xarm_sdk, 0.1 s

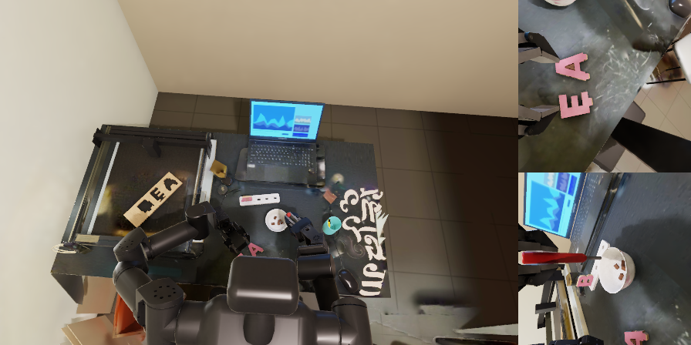R 388 -107 196, 64 46 -62, -62 78 -6, 16. L 282 89 70, -31 -39 -87, -68 73 -8, 60. Camera 55 17 1363, 41 1 -91, 8 -100 2
right.set_servo_cartesian([388.3, -106.9, 195.6, -174.4, 51.3, -137.0])
right.set_gripper_position(128)
left.set_servo_cartesian([281.9, 88.9, 70.2, -174.5, -29.6, -139.8])
left.set_gripper_position(477)

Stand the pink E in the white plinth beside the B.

right.set_servo_cartesian([388.4, -106.7, 195.8, -174.4, 51.4, -137.0])
right.set_gripper_position(0)
left.set_servo_cartesian([248.3, 96.8, 58.2, -179.3, -42.7, -132.1])
left.set_gripper_position(485)
